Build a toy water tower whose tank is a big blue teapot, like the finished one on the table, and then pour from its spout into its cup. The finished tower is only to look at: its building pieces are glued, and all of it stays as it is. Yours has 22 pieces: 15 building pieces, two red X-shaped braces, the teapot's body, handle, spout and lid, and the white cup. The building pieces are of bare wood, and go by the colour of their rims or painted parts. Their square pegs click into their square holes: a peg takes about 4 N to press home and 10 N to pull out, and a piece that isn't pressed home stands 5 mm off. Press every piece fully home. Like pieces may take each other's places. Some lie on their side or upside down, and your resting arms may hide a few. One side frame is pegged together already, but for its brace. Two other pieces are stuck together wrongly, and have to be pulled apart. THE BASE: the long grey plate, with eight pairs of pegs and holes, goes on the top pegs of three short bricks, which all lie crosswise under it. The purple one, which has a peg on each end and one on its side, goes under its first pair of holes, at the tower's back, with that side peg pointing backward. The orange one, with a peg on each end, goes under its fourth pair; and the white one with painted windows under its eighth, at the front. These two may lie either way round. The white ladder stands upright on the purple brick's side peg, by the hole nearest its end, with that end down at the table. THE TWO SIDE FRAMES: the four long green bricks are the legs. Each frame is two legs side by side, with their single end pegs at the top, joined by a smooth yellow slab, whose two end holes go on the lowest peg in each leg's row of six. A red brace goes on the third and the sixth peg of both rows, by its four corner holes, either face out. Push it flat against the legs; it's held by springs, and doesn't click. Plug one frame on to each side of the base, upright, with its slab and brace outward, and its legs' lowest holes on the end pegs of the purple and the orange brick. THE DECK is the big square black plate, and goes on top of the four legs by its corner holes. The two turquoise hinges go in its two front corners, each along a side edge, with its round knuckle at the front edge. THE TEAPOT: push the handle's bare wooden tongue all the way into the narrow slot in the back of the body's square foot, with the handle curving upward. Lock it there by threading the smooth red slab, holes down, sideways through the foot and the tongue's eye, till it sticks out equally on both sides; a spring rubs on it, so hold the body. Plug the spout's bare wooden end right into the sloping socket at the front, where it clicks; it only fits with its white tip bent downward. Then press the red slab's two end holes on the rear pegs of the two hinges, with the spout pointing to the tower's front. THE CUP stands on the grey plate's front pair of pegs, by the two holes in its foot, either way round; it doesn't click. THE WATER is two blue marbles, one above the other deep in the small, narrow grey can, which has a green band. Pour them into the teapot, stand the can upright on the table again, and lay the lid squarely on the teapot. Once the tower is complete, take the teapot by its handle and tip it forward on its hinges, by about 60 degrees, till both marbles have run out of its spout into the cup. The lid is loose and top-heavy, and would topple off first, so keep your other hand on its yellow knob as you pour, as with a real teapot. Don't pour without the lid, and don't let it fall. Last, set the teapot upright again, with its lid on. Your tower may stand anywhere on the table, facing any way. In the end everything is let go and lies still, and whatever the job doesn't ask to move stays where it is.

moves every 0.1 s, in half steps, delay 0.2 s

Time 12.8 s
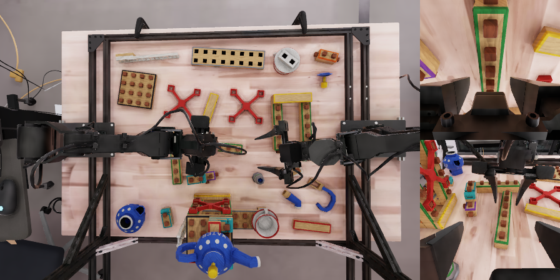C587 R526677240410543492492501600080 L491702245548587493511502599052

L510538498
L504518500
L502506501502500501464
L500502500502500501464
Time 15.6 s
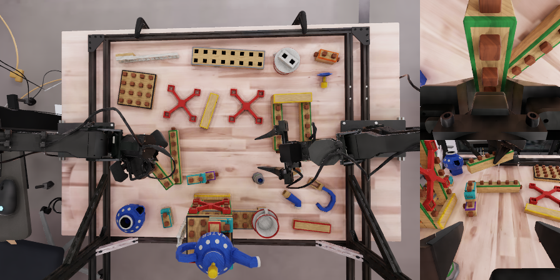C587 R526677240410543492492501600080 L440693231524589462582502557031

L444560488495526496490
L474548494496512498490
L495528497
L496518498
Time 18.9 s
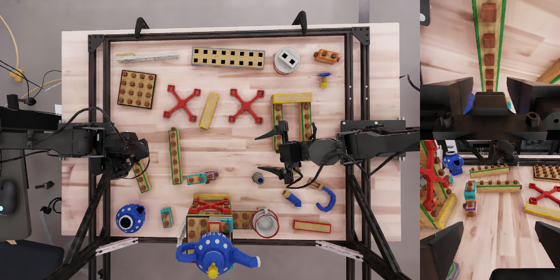C587 R525677240410544492491501600080 L425697228517587453594499533045

R379514496504472497500 L608482531547522512500
R364532505503468499500 L628494525551526509500
R365552516501468498500 L631510520551526509500
R376576530500470500500 L596518509537520507500
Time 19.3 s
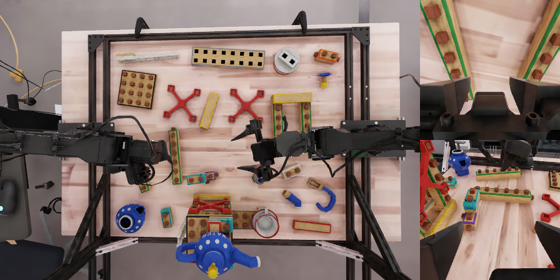C587 R506679240414546479476500597080 L441694233506597475598499522051

R385588539498470504500 L564516505524514505500
R414588538497474505500 L526510502510506503500
R439576534497478505500 L510502503
R471546519499488502500
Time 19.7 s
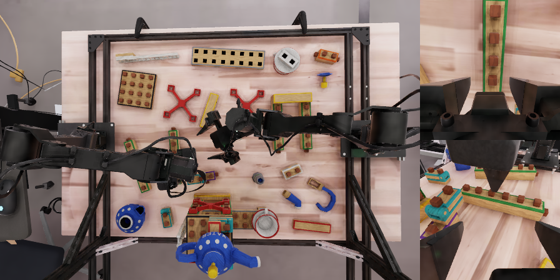C587 R482695246419545461457501590080 L458698235500600498600501510051

R489518508
R498504499
hold
hold
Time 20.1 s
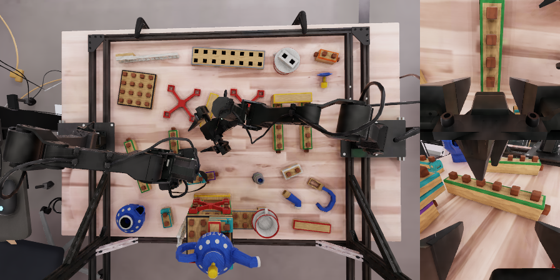C587 R477703250422543455450500587080 L459698235500600499600501509051

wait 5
L501518498
L501536498502502501500
L498552499
L500556500
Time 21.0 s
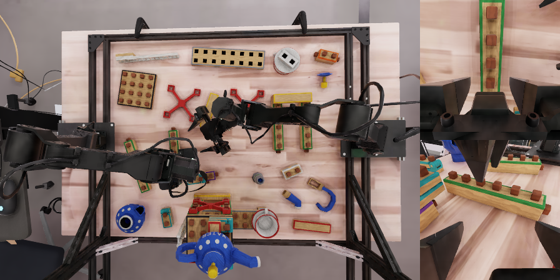C587 R477703250422543455450501587080 L459700235500600499600500509051

L501544503500502500500
L499528502
L500512500500502500466
L500504500502500501466
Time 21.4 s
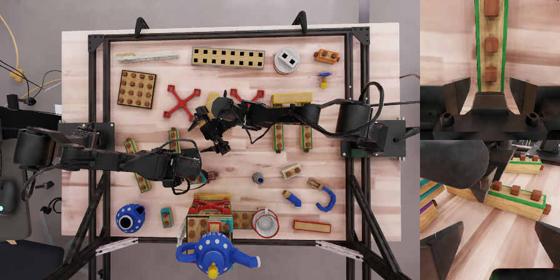C587 R477703250422543455450501587080 L458709235499600499600501508051

L502500501502500501477
L500500500500500500486
L499500502500500500486
L499500502500500500486
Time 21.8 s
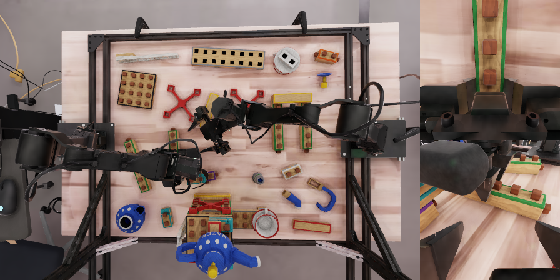C587 R477703250422543455450501587080 L458710235499600499600501507031

hold
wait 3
L494488499500496500490
L487474498500492500490
L462468499500474500490
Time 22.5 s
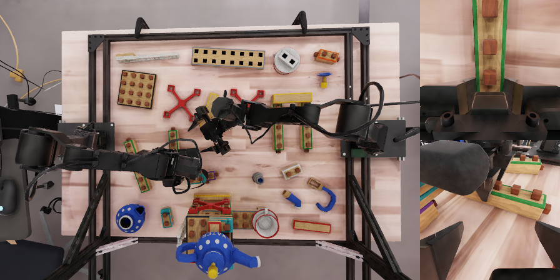C587 R477703250422543455450501587080 L458710235499600499600501507031

L435470501499458502490
L442498500499464502490
L464522500500476500490
L484526501500490500490
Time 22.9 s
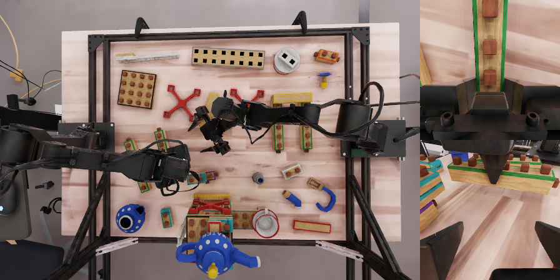C587 R477703250422543455450501587080 L450705236498600499596502527031

L496518500
L500508500
hold
hold
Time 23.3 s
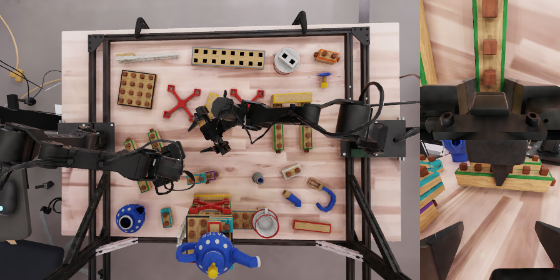C587 R477703250422543455450501587080 L446708236499600499594502534031

hold
L501506498501500498490
L504512500500498496490
L502510501
hold
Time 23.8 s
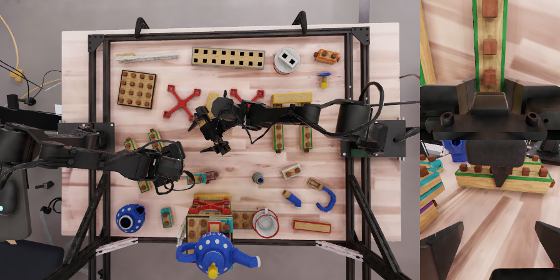C587 R477703250422543455450501587080 L447709236499600499594501533031

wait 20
L503500499
hold
hold
hold
hold
hold
hold
hold
L502500501500500500514
L502500501500500500514
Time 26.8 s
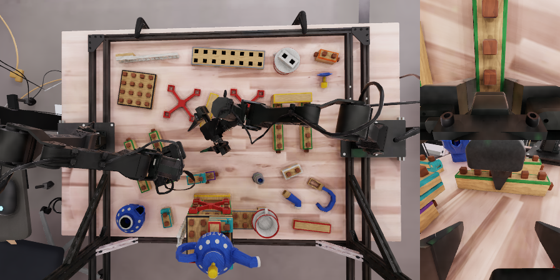C587 R477703250422543455450501587080 L447710236500600499594500534031

L500496500500500500511
L499494502
L500470500
L500448500
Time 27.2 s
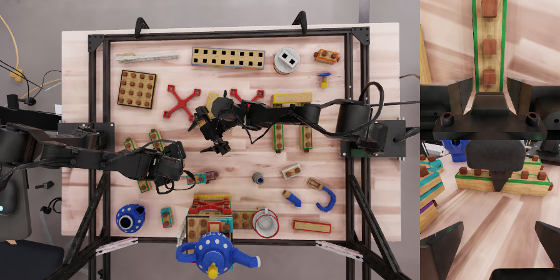C587 R477703250422543455450501587080 L447710236500600499594500534043

L500442500
L497448501
L500470500
L500490500
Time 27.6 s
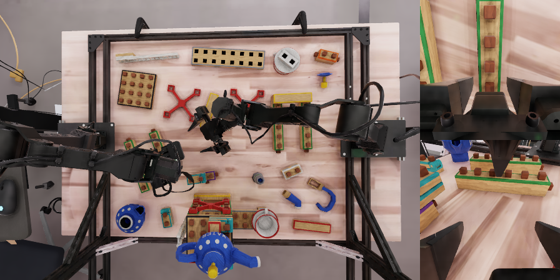C587 R477703250422543455450501587080 L447701236500600499594500534043

hold
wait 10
R506478496500504496500 L510480516504510497508
R512456490499510493500 L517464533509522495508
R531418482500518487500 L531434560520542492505
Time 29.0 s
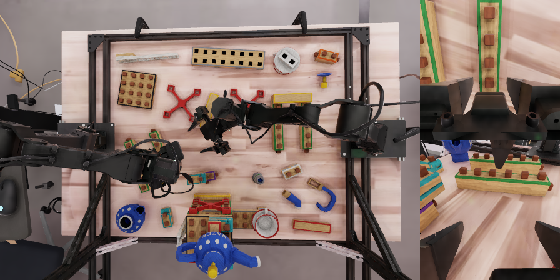C587 R477702250422543455450501587080 L448698236501600499594499534045

R549392477503526481500 L536414580527554491500
R573384478503530481500 L560436583527552495500
R589390481503532481500 L579470575525544499500
R608404489504532482500 L602514570522534500500
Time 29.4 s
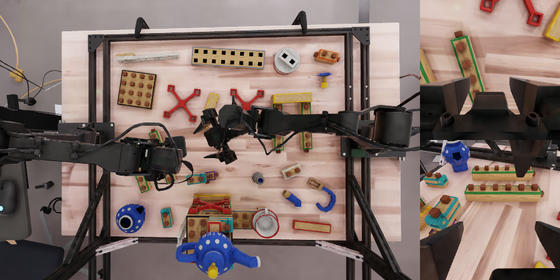C587 R484685246421552466463504593080 L454685249507599512600493504051

R621412495505532485500 L617540571521530502500
R625432504506530487500 L612560575520528505500
R624444510507528490500 L604564578520526505500
R589466510505520494500 L576552564516520503500
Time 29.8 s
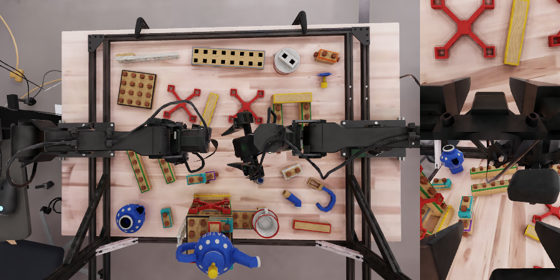C587 R506665244423562486484503599080 L474689263510597524598495479051

R554480509504512495500 L550540547512514503500
R521492503 L525518521505506503500
R508498502 L508506506
hold
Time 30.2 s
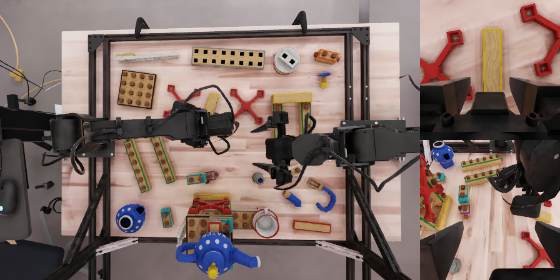C587 R521658245424565497496500600080 L488700274510594532594501467051

hold
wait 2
L501516503
L504534506
L503552508
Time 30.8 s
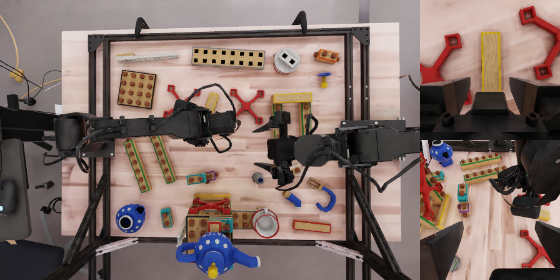C587 R522658245424565498497500600080 L488700275510594532594501466051

L504558511
L503542508
L503524504
L500510500500500500466
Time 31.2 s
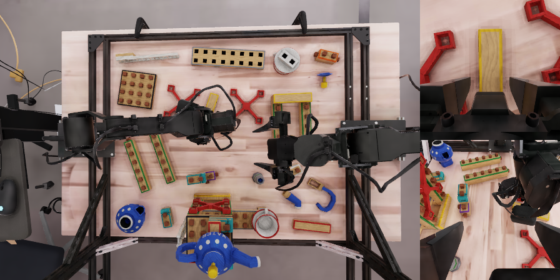C587 R522658245424565498497500600080 L489710276510594532594501467051

L500504500500502500466
L500500500500500500477
L500500500500500500486
L500500500500500500486
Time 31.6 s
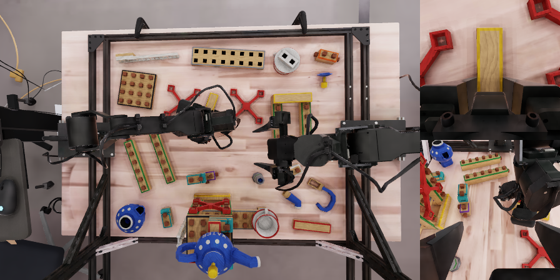C587 R522658245424565498497500600080 L489712277510594532594501466031

L500500500500500500486
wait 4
R485512486499496506500 L495486496
R467528473498492513500 L491472491500502500490
R452552448496486522500 L463456462500510500490
R446570429496482527500 L438444441500516500490
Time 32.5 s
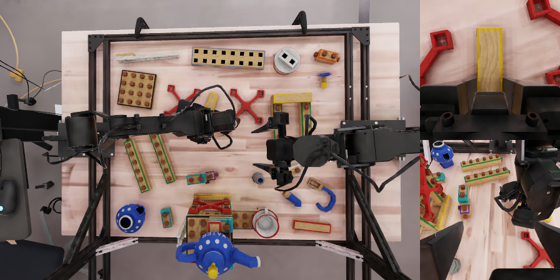C587 R520660244423563496495500600080 L488710276510594532594501466031

R437570424496482527500 L415452418499524502490
R430558430497484525500 L405462407499530502490
R416552445497490516500 L416478385499540502490
R404554455498494508500 L435484370500546500490
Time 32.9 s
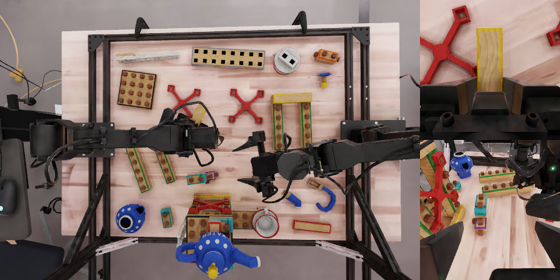C587 R508673231414549486484501599080 L476700264514594530589502454031

R430540475 L438488363500552500490
R461526483499498502500 L434490363500554500490
R486510493 L422492373501556498490
R495504497 L415494383501556498490
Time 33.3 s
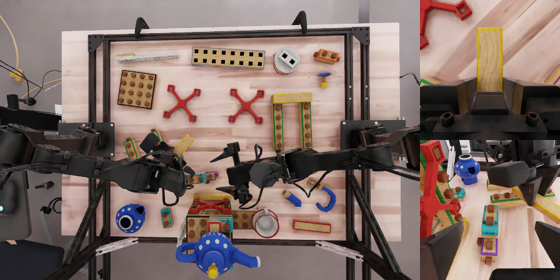C587 R493682223412543482480501598080 L462697237523594524569502428031

L421504412500546500490
L430510434500538500490
L459518466500522500490
L482520487500510500490
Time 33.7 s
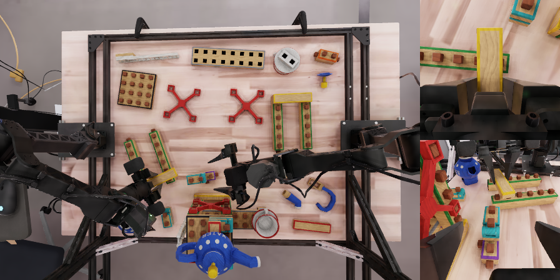C587 R492683223412543481480501598080 L446697216530594515539502408031

L498512499
L498506499
hold
hold
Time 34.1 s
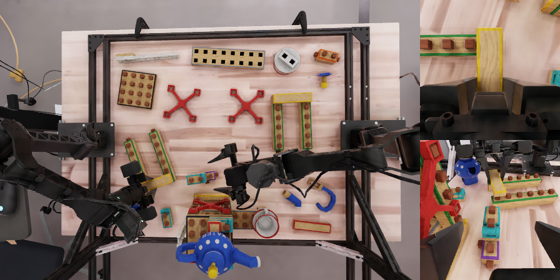C587 R492683223412543481480501598080 L442699213531594512533501406031

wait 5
L501500498
L503502495499498497490
L502502496
hold
hold
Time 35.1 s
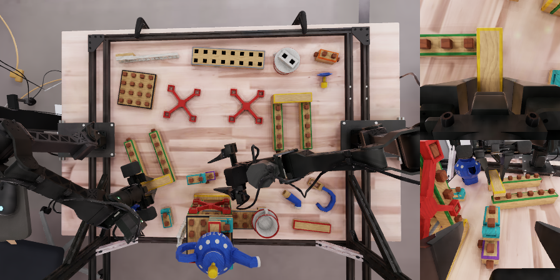C587 R492683223412543481480501598080 L442700213532594512533501406031

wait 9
L500502500
L502504501
L503508499
L503512499
L503512499
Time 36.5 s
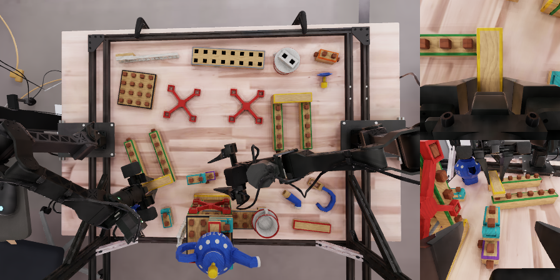C587 R492683223412543481480501598080 L442700213532594512534501406031

L501510498
L501504498
hold
hold
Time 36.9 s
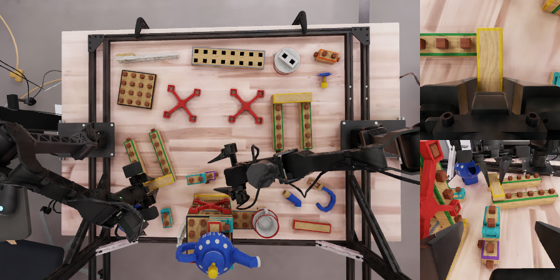C587 R492683223412543481480501598080 L443702213532594512534501406031

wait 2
L500504500499500502490
L497508501500498504490
L496512503
L496514505500498504490
L494514504
L494512504500500504490
